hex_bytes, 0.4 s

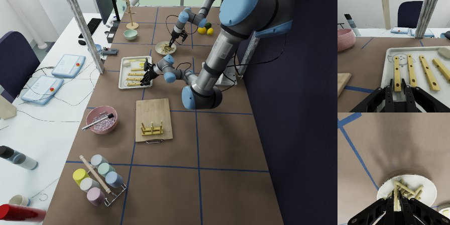R 7 972 1441, -35 93 13, -36 -1 -93, 16. L -225 995 976, -73 68 -6, -7 1 100, 32. Camera 1015, -1 82 57, 100 1 0

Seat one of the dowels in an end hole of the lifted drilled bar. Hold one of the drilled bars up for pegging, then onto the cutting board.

8037F8814800800800D2B800800800800800800A31
